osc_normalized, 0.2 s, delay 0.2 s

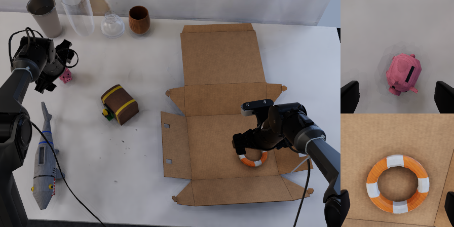R 301 -233 61, 7 0 -100, 22 -98 1, 99. L 499 353 71, 33 13 -94, 88 -40 26, 80. Camera -3 3 857, 44 1 -90, 5 -100 2

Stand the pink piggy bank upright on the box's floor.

[-0.003, -0.001, -0.003, 0.000, 0.000, 0.000, -1.00, 0.004, -0.019, 0.002, 0.162, 0.031, -0.137, -0.60]
